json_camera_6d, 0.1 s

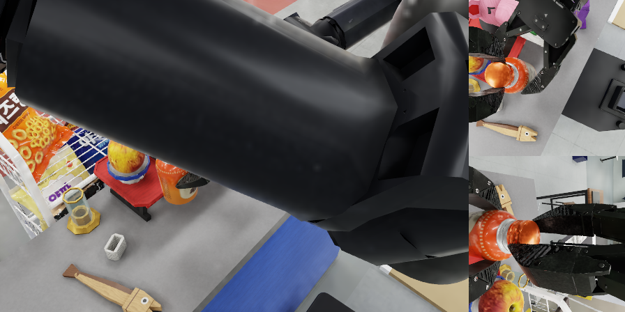R -118 35 750, -75 67 -3, -56 -60 57, 64. L -108 -18 708, 5 70 71, -26 70 -67, 38. Camera 726, 0 -70 -71
{"right": {"position": [-0.118, 0.035, 0.750], "rotation": [-0.357, -0.440, -0.824, -0.563, -0.602, 0.566], "gripper": 0.064}, "left": {"position": [-0.108, -0.018, 0.708], "rotation": [0.964, 0.153, -0.215, -0.260, 0.698, -0.667], "gripper": 0.038}}

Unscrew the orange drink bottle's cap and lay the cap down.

{"right": {"position": [-0.117, 0.034, 0.747], "rotation": [-0.395, -0.480, -0.783, -0.427, -0.658, 0.620], "gripper": 0.024}, "left": {"position": [-0.105, -0.017, 0.705], "rotation": [0.997, -0.078, 0.008, 0.060, 0.705, -0.707], "gripper": 0.000}}
